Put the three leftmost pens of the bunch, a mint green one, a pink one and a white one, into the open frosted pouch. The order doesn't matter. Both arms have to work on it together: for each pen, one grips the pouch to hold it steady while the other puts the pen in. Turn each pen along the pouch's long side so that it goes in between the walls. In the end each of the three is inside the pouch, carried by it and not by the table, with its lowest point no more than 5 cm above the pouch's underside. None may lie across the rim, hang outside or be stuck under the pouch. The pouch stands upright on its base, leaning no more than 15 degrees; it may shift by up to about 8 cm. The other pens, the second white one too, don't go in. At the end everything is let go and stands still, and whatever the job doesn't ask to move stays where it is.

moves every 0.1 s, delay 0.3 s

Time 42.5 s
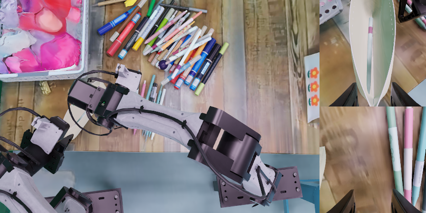C579 R471758298498598521597507475038 L437745281541570558582498443034

R512495518513490496500
R511500512509494495500
R508502509506497495500
R507502508504499496500
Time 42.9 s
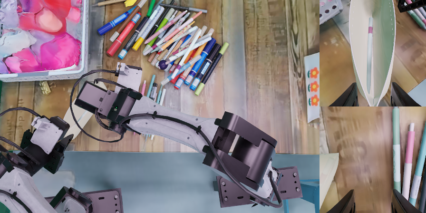C579 R472754301490594533598514488038 L437745281541570558582498443034

R505501507504499497500
R505501507503499498500
R504501506503500498500
R503501504
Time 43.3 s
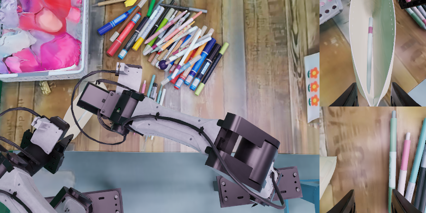C579 R473754302492593536599512493038 L437745281541570558582498443034

R502501503
R501501502
hold
hold
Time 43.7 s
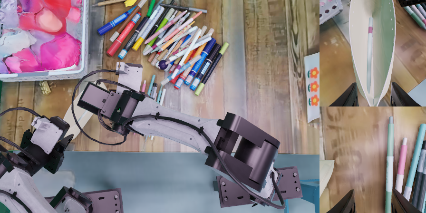C579 R474754303493592538599510494038 L437745281541570558582498443034

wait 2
R502510499499500497491
R503520499498500495491
R505528498497500492495
R507535497496500490500
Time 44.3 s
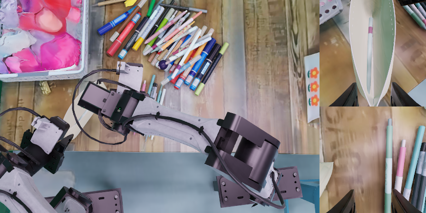C579 R474754304493592539599510493036 L437745281541570558582498443034

R507532497496500491500
R506524497497500493500
R505517498498500495500
R504515498498500496500
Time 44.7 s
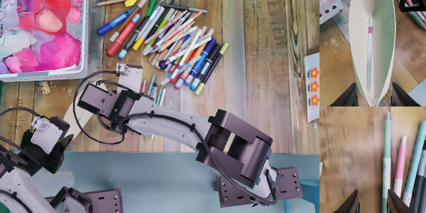C579 R475759303498593537600505493030 L437745281541570558582498443034

R504514498498500496500
R504514498498500496500
R504513498498500496500
R504513498498500496500
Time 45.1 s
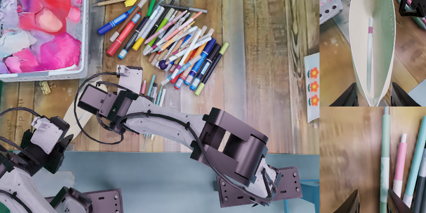C579 R476762303500593536600503493030 L437745281541570558582498443034

R503513498498500496500
R503510499499500497500
R501507499
R500502499
R500502499
R500502499
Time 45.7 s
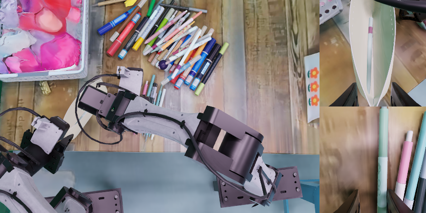C579 R477764303503594535600500493029 L437745281541570558582498443034

R500502499
R500502499
R500502499
R500502499
R500502499
R500502499
R500502499
R500502499499500500471
R500502499499500500471
R501502499499500499492
R502502498499500499494
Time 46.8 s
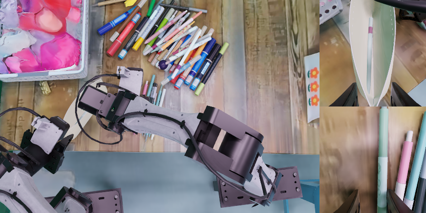C579 R476764303502594535600500493019 L437745281541570558582498443034

R501501499499500500494
R501502499499500500494
R496480501502500505494
R492459502504500511494
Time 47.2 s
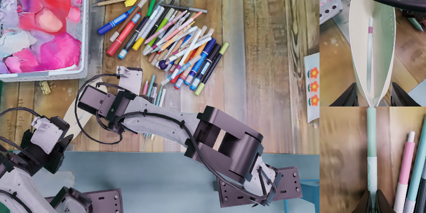C579 R476764303502593535600500493007 L437745281541570558582498443034

R490440502499502514494
R488423500493504515494
R479419500483509520494
R470419499476513526494
R470422494471515529494
R470424490468515529494
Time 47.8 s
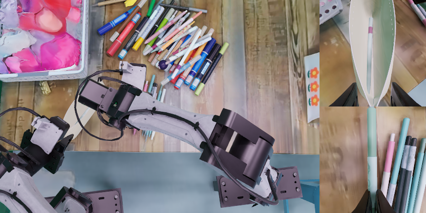C579 R478753303502595530600501491007 L437745281541570558582498443034

R468431486465514528494
R466439484464514527494
R462448482463514527494
R460450479462514526494
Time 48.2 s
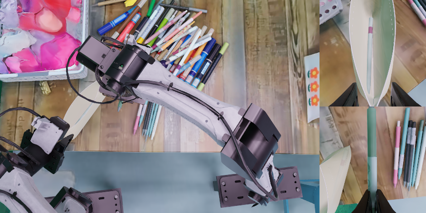C579 R473731304485599505595516471007 L437745281541570558582498443034

R455454477462514525494
R450457475462514525494
R456466475467512521494
R462471478473509518494
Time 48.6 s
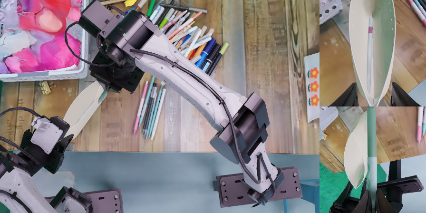C579 R464720302462590477584522450007 L437745281541570558582498443034

R477475481481505512494
R489483484486502506494
R495487487490501504494
R496489490494500503494
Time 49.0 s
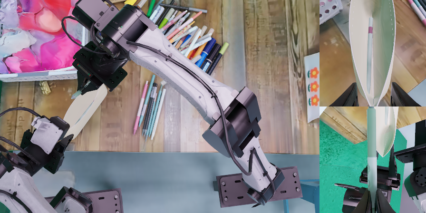C579 R452714299442572462572523434007 L437745281541570558582498443034

R496489491495499503494
R496489492496499504494
R497490493497499504494
R498491494499499503494
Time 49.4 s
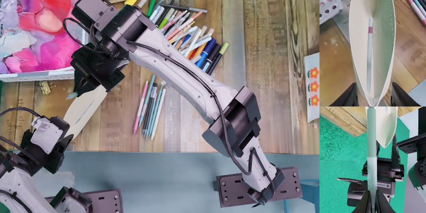C579 R451713297440568458570519431007 L437745281541570558582498443034

R498493496
R499494497
R500495499
R501495500
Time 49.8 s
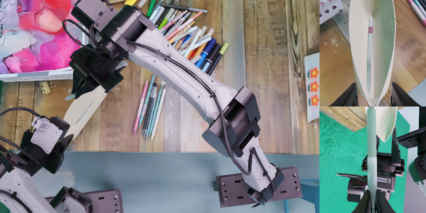C579 R450711296439566455570518431007 L437745281541570558582498443034

R501496500
R501496500
R501496500
R501496500
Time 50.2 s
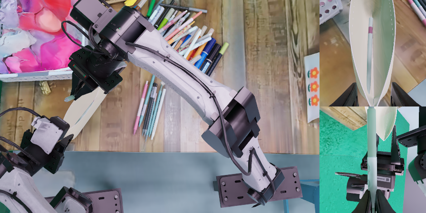C579 R449711296439565455570518431007 L437745281541570558582498443034

R501496500
R501496500
R501497500
R501498500
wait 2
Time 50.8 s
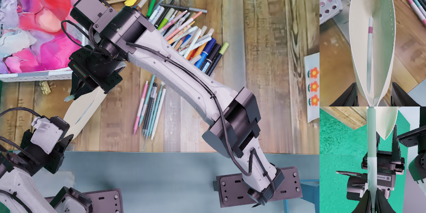C579 R449711295439565455570519431007 L437745281541570558582498443034

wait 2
R498514502498500497494
R496527504496500494494
R494542505493500491494
R493557507491500488494
R495568508490500490494
R499568509492500495494
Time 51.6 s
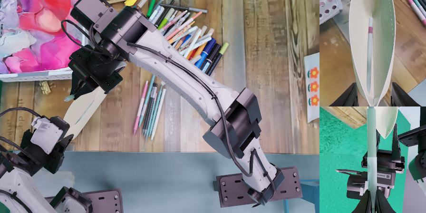C579 R449711296439565455570519431007 L437745281541570558582498443034

R503560506493500497494
R505553502493500497494
R504537503494500497494
R504527503494500497494
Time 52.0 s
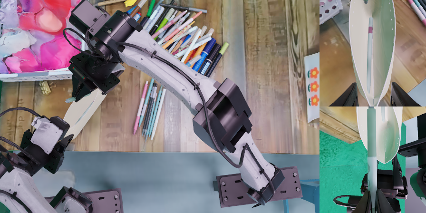C579 R447726297443566452571511431007 L437745281541570558582498443034

R503520503495500498494
R503520503495501498494
R503520503495501497494
R503520503495501497494
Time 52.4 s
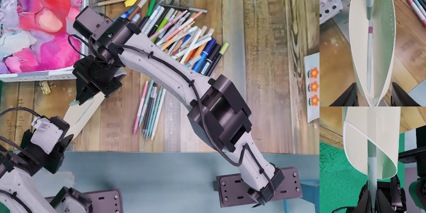C579 R448733297443566451571510431007 L437745281541570558582498443034

R503516503496501497494
R502512501497500498494
R501505500
hold
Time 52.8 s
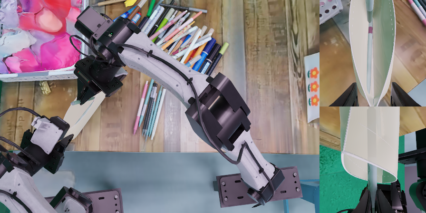C579 R448735298443565450571508430007 L437745281541570558582498443034

hold
hold
R500500500500500500516
R500500500500500500516
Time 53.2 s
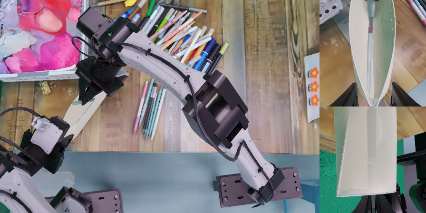C579 R448737298444565448571506430007 L437745281541570558582498443034

R500500500500500500512
hold
hold
hold
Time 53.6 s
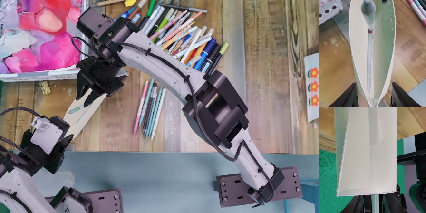C579 R448737298444564448571506430022 L437745281541570558582498443034

R502494502508498497500
R504487503515497494500
R508482505526494491500
R508477507536492491500
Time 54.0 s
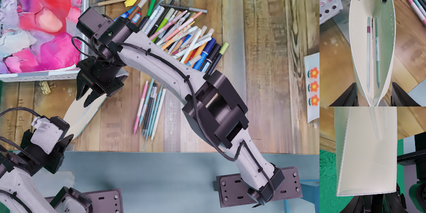C579 R449737298444564448571506430022 L437745281541570558582498443034

R511477502542490491500
R515474501546489492500
R523479499546490491507
R528491498546491489507
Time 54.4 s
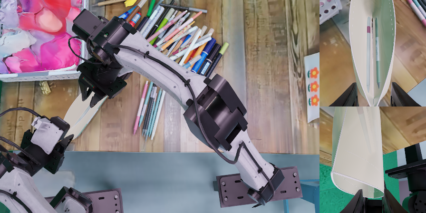C579 R452738297456579457576507435022 L437745281542570558582498443034

R532501496545492486507
R533504496545493486500
R532502499545493487506
R530499502546493488500
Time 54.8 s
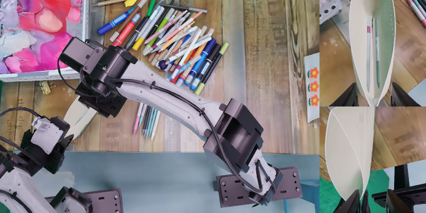C579 R458736292469594486585521452029 L437745281542570558582498443034

R527504505542495490500
R525510506538496492500
R519514509528499495500
R512514511520501499500
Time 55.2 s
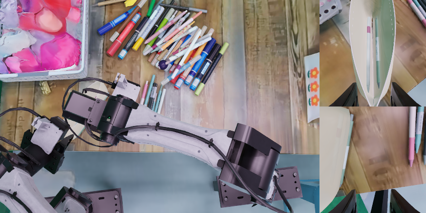C579 R467743286485597519593521471036 L437745281542570558582498443034

R504501511513502502500
R503493508510502502500
R499489506508501503500
R499489505507501503500
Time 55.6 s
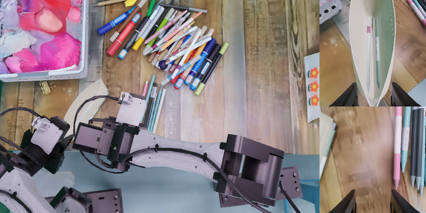C579 R472752285491592539596518480036 L437745281542570558582498443034

R498488504507501503500
R498487504507501503500
R498488504506501503500
R499490503504501503500
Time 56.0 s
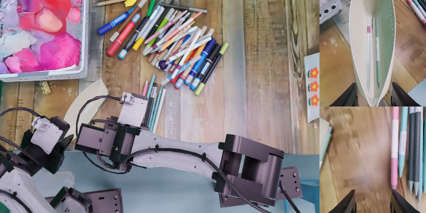C579 R473753286492591541596518480036 L437745281542570558582498443034

R499493502502501502500
R500497501
hold
hold
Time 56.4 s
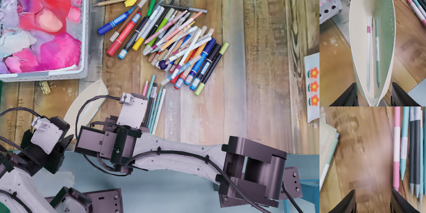C579 R473751287490589545596521480036 L437745281542570558582498443034

hold
R502514498499500496509
R505528496499500491509
R507538495498500488500
R510546496497500485495
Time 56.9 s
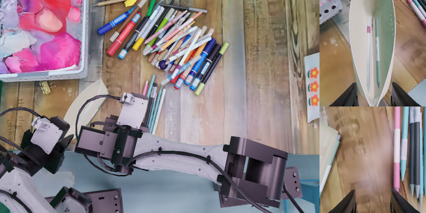C579 R473750287490588546596521480038 L437745281542570558582498443034

R510538497498500487495
R508529498498500490500
R506519499499500494500
R504514499499500495500
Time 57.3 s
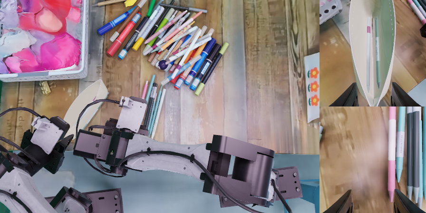C579 R474759286498589545597512480041 L437745281542570558582498443034

R504512499499500496500
R504512500499500496500
R504512499499500496500
R504512499499500496500
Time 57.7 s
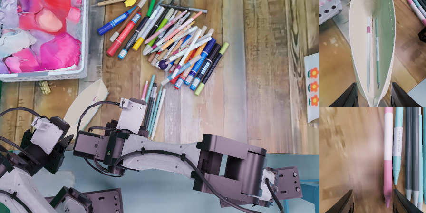C579 R475762286501590544598509480040 L437745281542570558582498443034

R503510500499500496500
R502506500
R501502500
hold
hold
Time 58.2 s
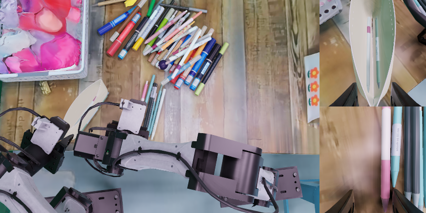C579 R476764286504590543598506480040 L437745281542570558582498443034

hold
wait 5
R499501500500500500471
R500501500500500500471
R498501499500500501486
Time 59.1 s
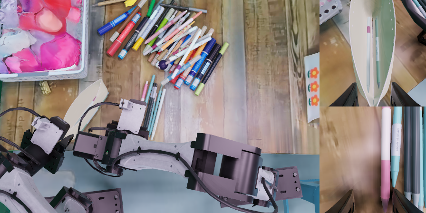C579 R476764286504590543598505480040 L437745281542570558582498443034

R497501499
R497501499
R497501499
R498499502499502502500
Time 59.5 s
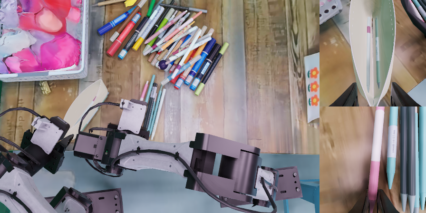C579 R477764286506590544598503480011 L437745281542570558582498443034

R500498506499504502500
R500498510499506502505
R501499514499507502505
R502500513499506501500
R503501509499504501500
R502501505499503501500
R502501505
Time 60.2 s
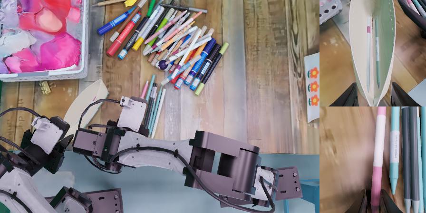C579 R476764288506590544597505477015 L437745281542570558582498443034

R503501505
R502501504
R502501504
R502501504
R502501504
R503501503
R503501502
R503501502
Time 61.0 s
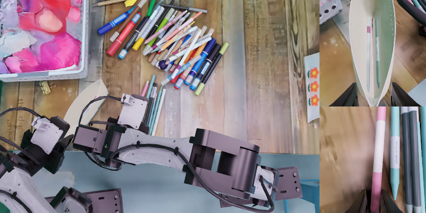C579 R476764289506590544597506475016 L437745281542570558582498443034

R503501502
R503501502
R503501502
R503501502
R503501502
R503501502
R503501502
R503501502499501499485
R503501502499501499485
R502501501499501500494
R502501500499501500494
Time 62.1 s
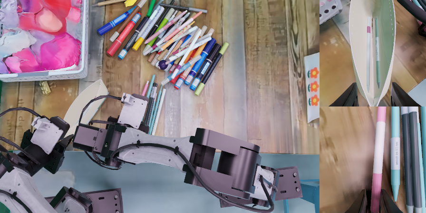C579 R476764290506590544597506474011 L437745281542570558582498443034

R502501500499501500494
R496480501501500506494
R491459502503500513494
R487437502497502516494
R484418501492503517494
R476408500483506521494
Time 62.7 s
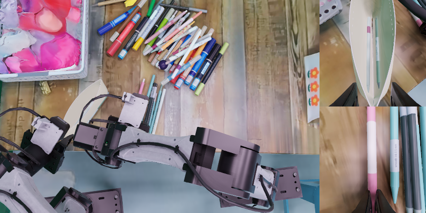C579 R477764290506590543596506474007 L437745281542570558582498443034

R468405498476507526494
R467405493470508528494
R468405489468507528494
R465414486466507528494
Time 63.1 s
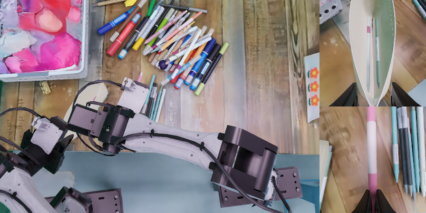C579 R473745292498595532593513466007 L437745281542570558582498443034

R464428485465506526494
R459447483464506524494
R453454482464505524494
R456469481470504521494
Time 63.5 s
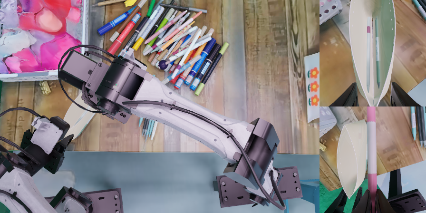C579 R465717293475597504583524449007 L437745281542570558582498443034

R462481481475503518494
R478484483484501512494
R491484486490500507494
R498485489495499504494
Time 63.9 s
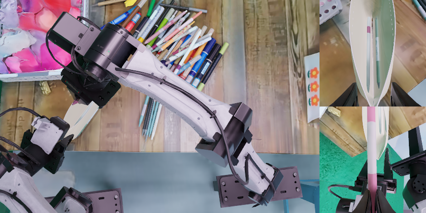C579 R451709293454586478573522435007 L437745281542570558582498443034

R499485492498499504494
R500485494499499503494
R501485494500499503494
R500488495500499503494
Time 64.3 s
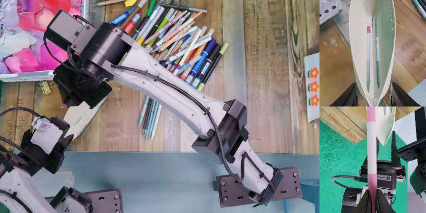C579 R446709291449580470571519432007 L437745281542570558582498443034

R501492496
R501493497
R501494497
R501494498
